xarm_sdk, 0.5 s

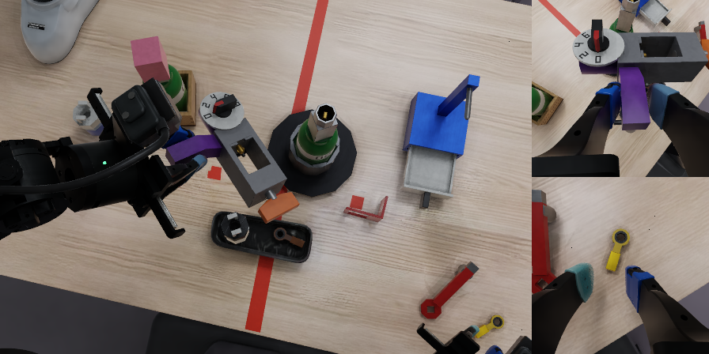R 110 -290 47, 50 -36 -79, -53 -85 5, 28. L 247 111 272, 42 -57 -71, -72 -68 13, 18. Camera 128 11 821, 19 4 -98, 19 -98 0
right.set_servo_cartesian([110.3, -290.4, 46.8, 176.3, -37.7, -29.8])
right.set_gripper_position(256)
left.set_servo_cartesian([247.2, 110.9, 272.1, 170.0, -43.9, -39.5])
left.set_gripper_position(166)

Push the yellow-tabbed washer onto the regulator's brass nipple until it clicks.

right.set_servo_cartesian([101.9, -280.1, 42.0, 180.2, -39.9, -48.9])
right.set_gripper_position(261)
left.set_servo_cartesian([247.1, 110.6, 272.2, 169.9, -43.9, -39.5])
left.set_gripper_position(0)
